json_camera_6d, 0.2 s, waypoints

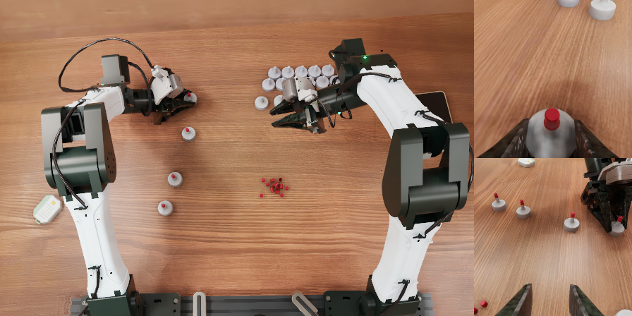R 84 -84 853, -89 25 38, -12 -93 34, 27. L -120 -145 1004, 86 -11 49, 29 90 -32, 31. Camera 911, -3 -32 -95
{"right": {"position": [0.084, -0.084, 0.853], "rotation": [-0.441, -0.257, -0.860, -0.119, -0.933, 0.340], "gripper": 0.027}, "left": {"position": [-0.120, -0.145, 1.004], "rotation": [0.412, -0.418, -0.810, 0.292, 0.902, -0.317], "gripper": 0.031}}

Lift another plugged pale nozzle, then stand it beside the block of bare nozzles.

{"right": {"position": [0.084, -0.085, 0.853], "rotation": [-0.441, -0.256, -0.860, -0.119, -0.933, 0.339], "gripper": 0.026}, "left": {"position": [-0.119, -0.140, 1.006], "rotation": [0.405, -0.438, -0.802, 0.292, 0.894, -0.340], "gripper": 0.020}}
